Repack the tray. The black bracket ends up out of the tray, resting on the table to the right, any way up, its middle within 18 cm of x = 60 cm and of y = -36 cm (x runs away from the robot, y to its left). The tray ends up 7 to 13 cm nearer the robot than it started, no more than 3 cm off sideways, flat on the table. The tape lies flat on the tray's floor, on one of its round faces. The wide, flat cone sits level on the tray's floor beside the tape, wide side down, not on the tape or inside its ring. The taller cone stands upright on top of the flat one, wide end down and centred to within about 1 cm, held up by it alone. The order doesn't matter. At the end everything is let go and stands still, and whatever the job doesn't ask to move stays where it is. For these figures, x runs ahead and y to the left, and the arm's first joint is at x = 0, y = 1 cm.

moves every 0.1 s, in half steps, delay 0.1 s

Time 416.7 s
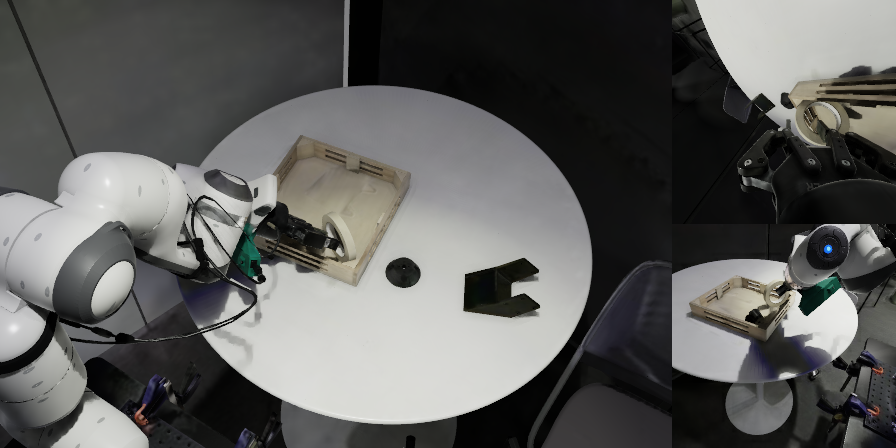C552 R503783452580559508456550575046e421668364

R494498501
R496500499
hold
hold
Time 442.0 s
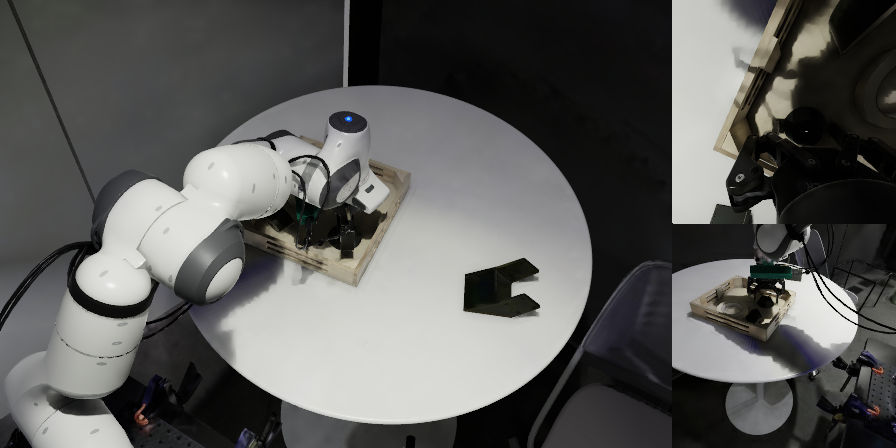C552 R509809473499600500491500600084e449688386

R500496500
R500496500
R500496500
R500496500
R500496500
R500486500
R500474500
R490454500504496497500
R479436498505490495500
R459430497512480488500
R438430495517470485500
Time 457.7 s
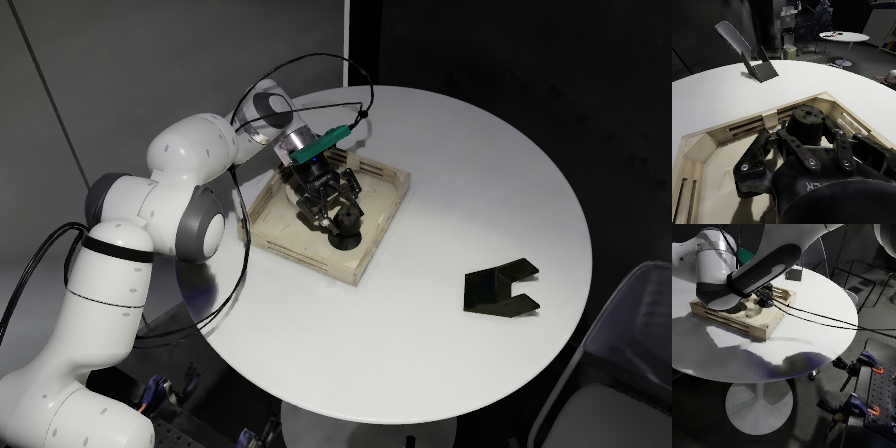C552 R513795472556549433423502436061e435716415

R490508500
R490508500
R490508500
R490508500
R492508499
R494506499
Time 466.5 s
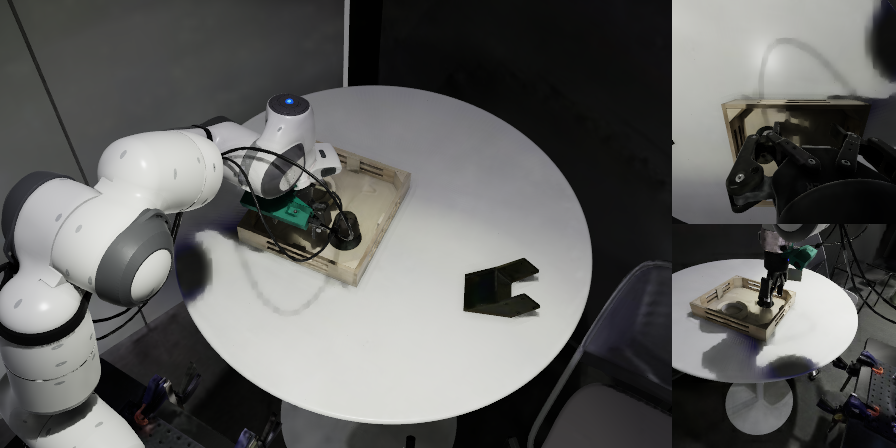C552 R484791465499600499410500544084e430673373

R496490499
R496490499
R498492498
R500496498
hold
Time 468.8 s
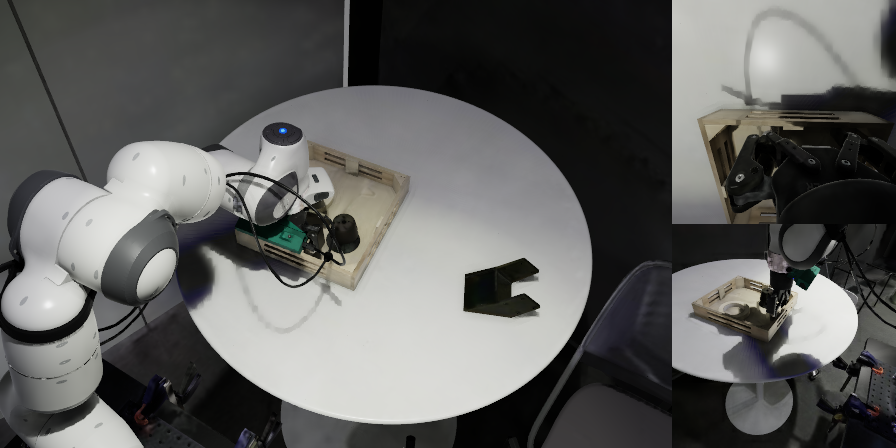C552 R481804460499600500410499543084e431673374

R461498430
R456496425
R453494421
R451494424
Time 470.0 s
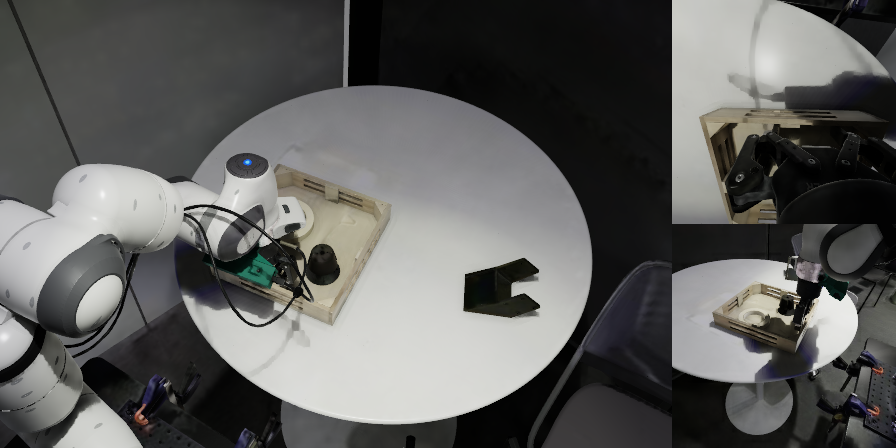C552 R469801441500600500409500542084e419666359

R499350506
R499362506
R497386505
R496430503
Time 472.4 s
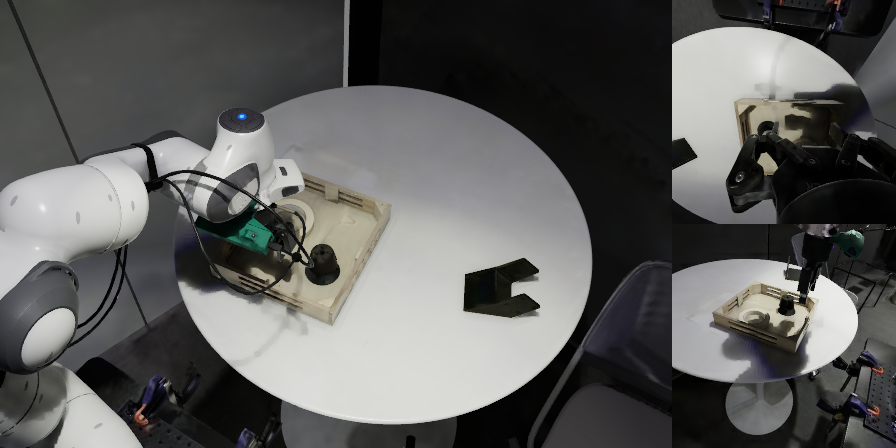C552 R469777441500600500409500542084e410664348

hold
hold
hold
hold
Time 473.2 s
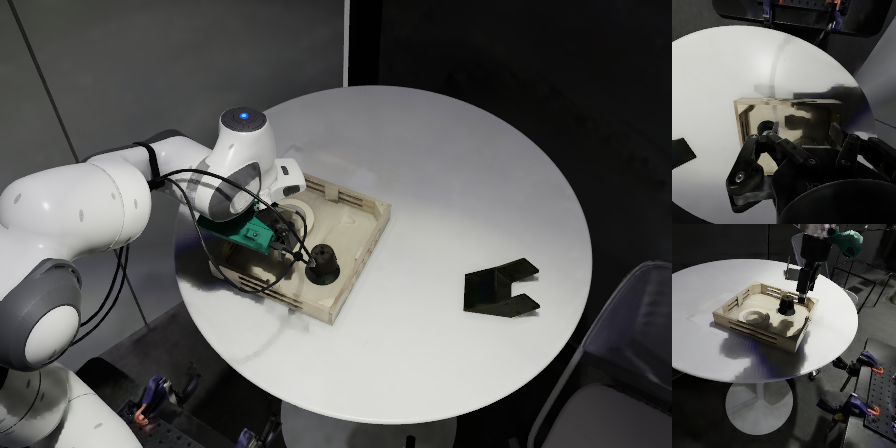C552 R469777442499600500409500542084e411664349

hold
hold
hold
hold
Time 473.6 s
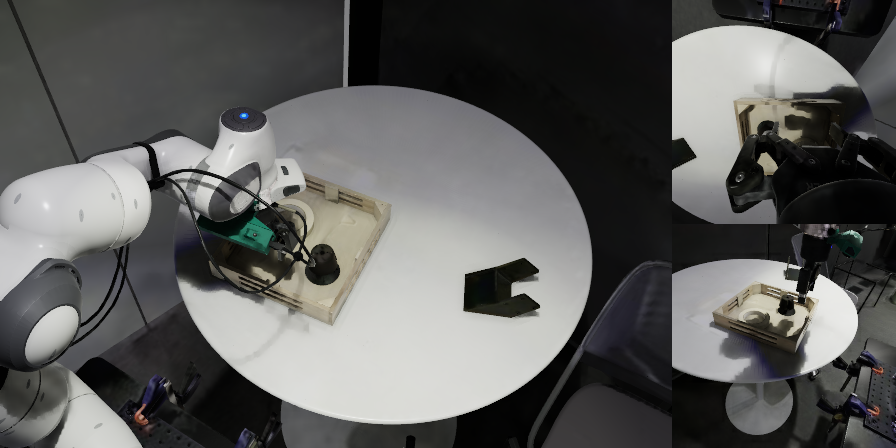C552 R469777442499600500409500542084e411664349

hold
hold
hold
hold
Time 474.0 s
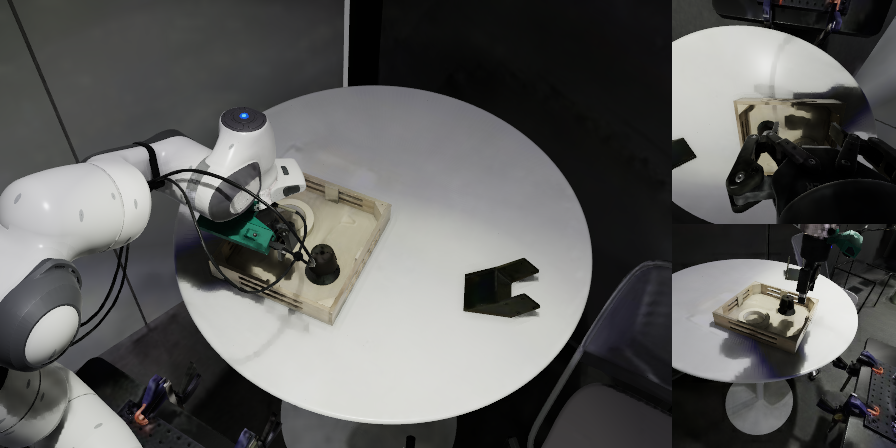C552 R469777442499600500409500542084e411664349

done
